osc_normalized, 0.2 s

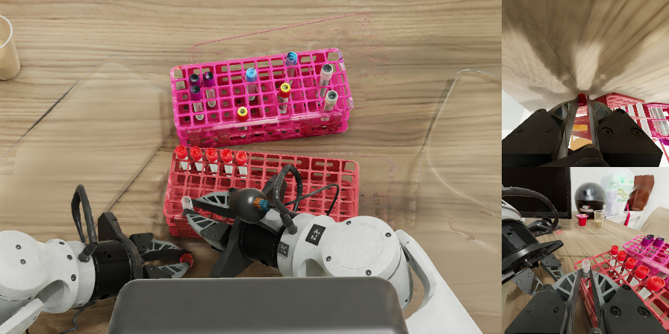R 343 82 81, 46 78 -42, 86 -51 -1, 15. L 294 93 13, 31 -69 -66, 91 41 0, 16. Camera 6 -4 859, 45 1 -89, 0 -100 -1

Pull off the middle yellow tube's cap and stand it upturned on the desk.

[-0.009, -0.008, 0.015, 0.006, 0.000, 0.000, 0.26, -0.006, 0.018, 0.059, -0.004, 0.003, 0.002, 0.37]
